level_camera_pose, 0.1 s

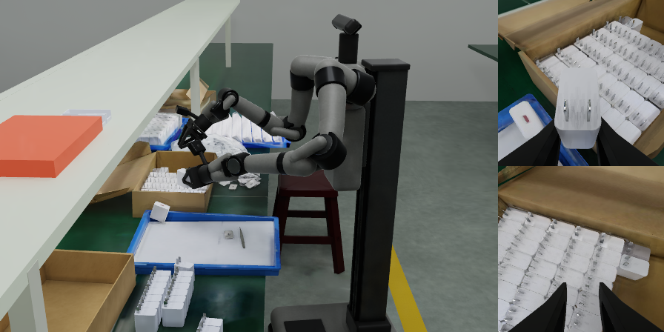R -244 645 1992, -71 68 -19, -27 -1 96, 27. L -196 683 1743, -66 43 62, 69 1 72, 28. Camera 835, 0 34 94, 100 0 0
R439661748429568481473499596027 L451671686434543562569501572028

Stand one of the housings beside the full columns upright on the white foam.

R430666758426567496495500600028 L450672669434543561568501573000
